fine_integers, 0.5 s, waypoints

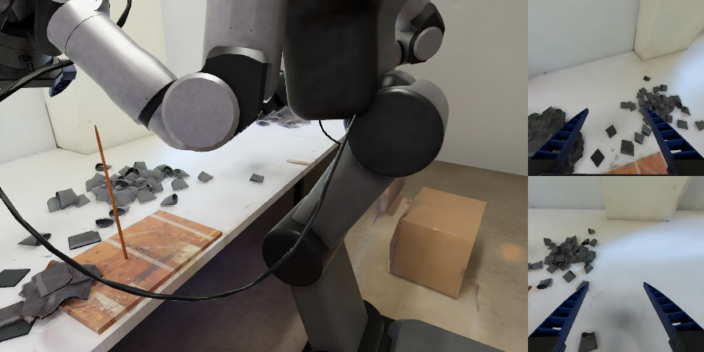R 304 -171 123, 82 18 -55, 19 -98 -3, 102. L 441 311 264, 79 -23 -57, -30 -95 -3, 102. Camera -209 598 352, 44 -81 -39, -88 -48 0
30366,-17150,12335,-26568,-2270,-14212,10220,44053,31102,26447,26529,-4232,13950,10220

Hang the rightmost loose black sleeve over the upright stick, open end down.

18353,-12175,3925,-28091,-7386,-7721,10220,44053,31102,26447,26529,-4232,13950,10220
